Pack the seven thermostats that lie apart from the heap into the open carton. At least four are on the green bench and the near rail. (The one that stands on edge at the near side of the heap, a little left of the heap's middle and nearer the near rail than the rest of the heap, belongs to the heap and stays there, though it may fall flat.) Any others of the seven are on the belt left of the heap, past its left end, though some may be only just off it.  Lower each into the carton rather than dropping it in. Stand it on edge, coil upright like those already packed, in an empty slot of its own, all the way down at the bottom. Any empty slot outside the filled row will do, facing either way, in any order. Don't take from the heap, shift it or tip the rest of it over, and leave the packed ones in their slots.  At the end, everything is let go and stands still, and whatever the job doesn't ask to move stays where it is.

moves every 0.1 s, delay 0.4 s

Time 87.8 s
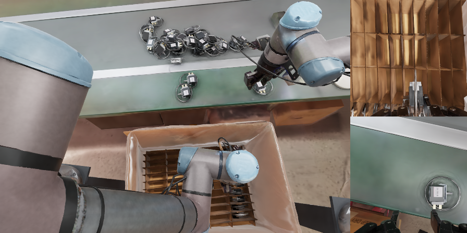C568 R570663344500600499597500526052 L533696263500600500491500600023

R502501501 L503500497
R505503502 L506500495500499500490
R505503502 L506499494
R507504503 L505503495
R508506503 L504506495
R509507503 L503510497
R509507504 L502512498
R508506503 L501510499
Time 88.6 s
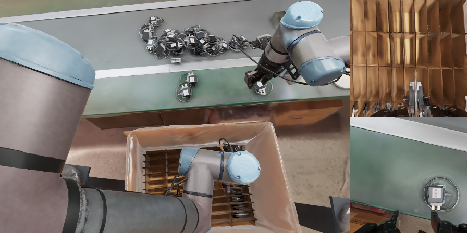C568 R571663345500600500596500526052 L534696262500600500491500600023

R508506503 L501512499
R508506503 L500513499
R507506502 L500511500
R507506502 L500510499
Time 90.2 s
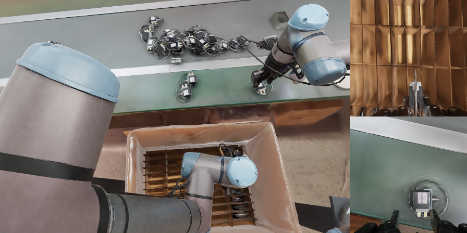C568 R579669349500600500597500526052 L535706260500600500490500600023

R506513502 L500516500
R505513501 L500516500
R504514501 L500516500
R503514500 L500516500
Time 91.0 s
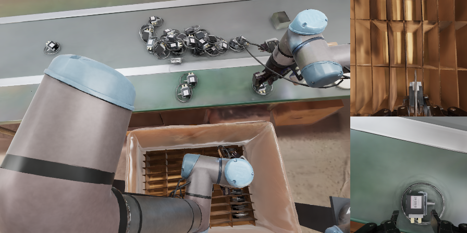C568 R582674351500600500597500526052 L535713260500600500490500600023

R501508499 L500508500
R501505499 L500504500
R500503499 L500502500
R500502499
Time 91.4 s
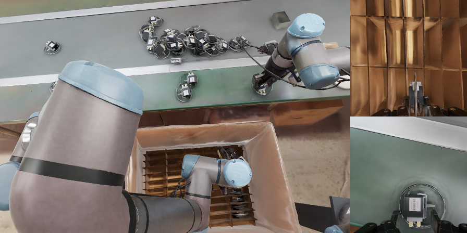C568 R583677351500600500597500526052 L535716260500600500490500600023

R500502499
hold
hold
hold
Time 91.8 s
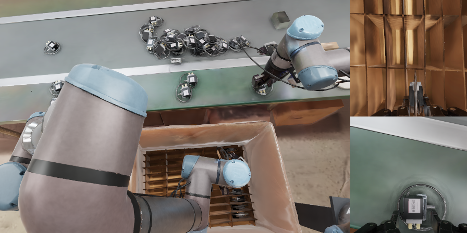C568 R583678351500600500597500526052 L535718260500600500490500600023

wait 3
R500501500501501500500 L500499500500499500514
R500502500 L500499500500499500513
R500503500502501501500 L501499500500499500513
R499504500 L500500500500500500513
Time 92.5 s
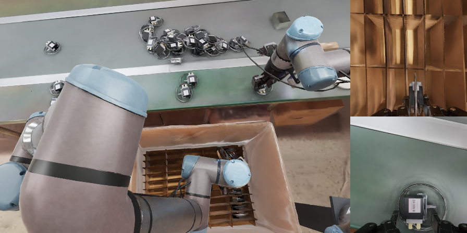C568 R583679351500600500597500526052 L535718260500600500490500600023

R499503500 L500500500500500500513
R500502500
R500501500501500500460 L500496500
R500501500500500500460 L500491500
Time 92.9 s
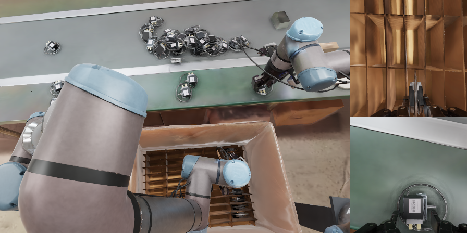C568 R583679351500600501597500525052 L535718260500600500489500599030

R500500500500500500460 L500474500
L500458500
R500500500500500500460 L499434500500500500515
R500500500500500500462 L499415500500500500515
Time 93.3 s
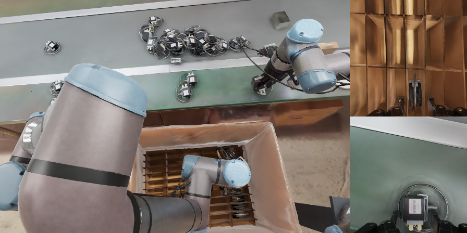C568 R583680351499600502597501525052 L535717260500600500489500599036

R500498500500500500462 L499400500500500500515
R500496500500500500462 L498391500500500500515
R500487500 L498386500500500500510
R500478500 L499383500
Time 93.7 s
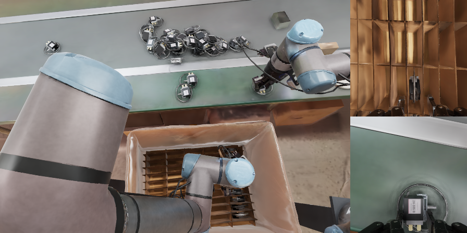C568 R583680351499600502597501525038 L535708260500600500489500599036

R498465501500499501490 L498383502500499500500
R495456501 L498383504500497499500
R485453499500496505490 L498385513500490495500
R476452497500493508490 L498387521500484492500
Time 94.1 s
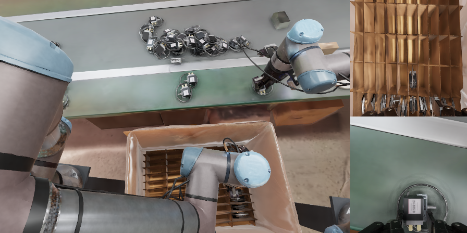C568 R583679350499600501597501525038 L536679260500600500489500599052

R461455494501489513490 L495396537499474486500
R449459492501486517490 L492405549497466482500
R440462491502483521490 L483425565495460479500
R434464489502481523490 L475443577493456477500
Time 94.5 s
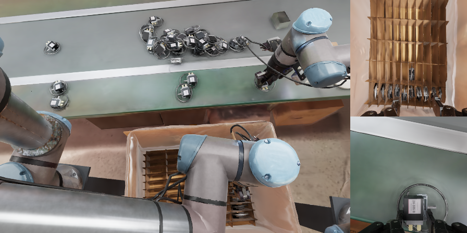C568 R581670350498600501597502526038 L536655261501600500486500599052

R430465489503481524490 L466463589491454476500
R429465488504480524490 L460478597489454475500
R428465488505481525490 L453487601486454475500
R428465488506481525490 L448492602484455475500
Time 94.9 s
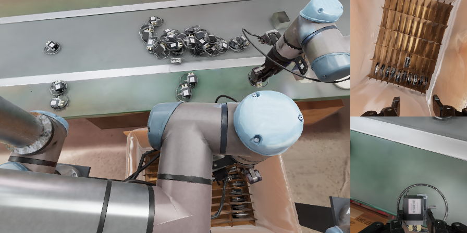C568 R570661349485599500592514536038 L534631272515599500462506592052

R427465488508481525490 L442492600481456474500
R427465488509481525490 L436491597479457474500
R428465488510482525490 L431489593477459474500
R428466488510483525490 L428488589475460474500
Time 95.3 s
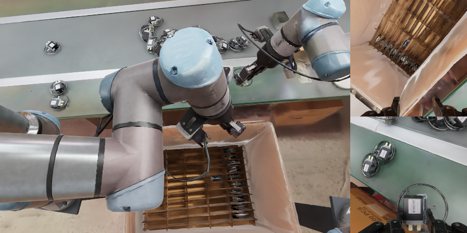C568 R551652345463593498579533552038 L524624298537593501430527566052

R431470489509485523490 L436492579476465477500
R434473489509486521490 L446496570477470479500
R443479492507490516490 L465504553483477484500
R451484493506492512490 L482512539487484488500
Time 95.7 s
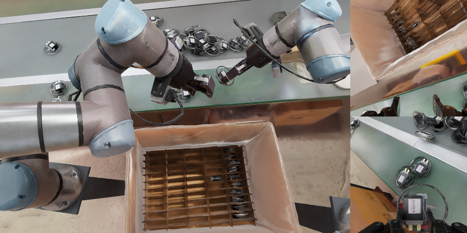C568 R534644343444583498562543566038 L510622321556583502421553532052

R465490496504495507490 L494514524492490493500
R475494497502497504490 L501514514495494496500
R485497499 L503511507497497498500
R491498500 L502508504
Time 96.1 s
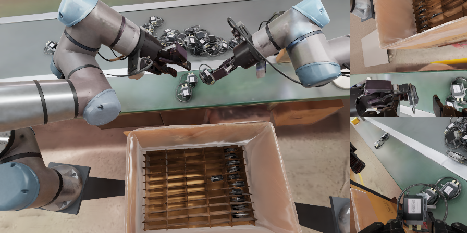C568 R520639340433574497548547574038 L499620336567574503426567505052

R495498500 L501505502
R497498500 L500503501
R498499500 L500502501
L500502501
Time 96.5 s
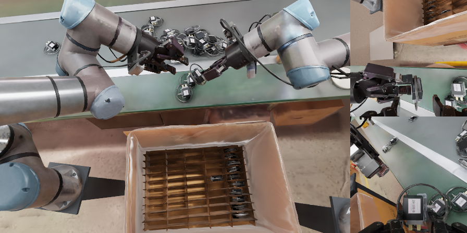C568 R513637340430571496544548576038 L499623340571571504429571497052

hold
hold
hold
hold
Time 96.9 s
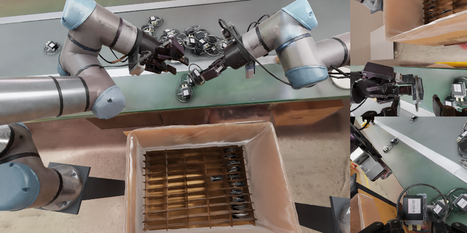C568 R512637339430571496543548576038 L499624340571571503430571496052

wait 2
L502502500
L504504500
L509511500
L514518500
L518523500499499501500
L521527501
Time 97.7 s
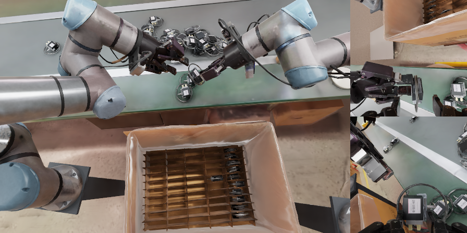C568 R512637340429571496543548577038 L499624341571571503430571496052

L519524501
L515520500
L510513500
L506508500
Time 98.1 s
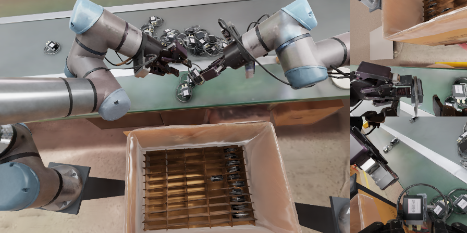C568 R512637340429571496543548577038 L502629341571571503429571495052

L504504500500500500460
L502502500500500500460
L501501499500500500460
hold
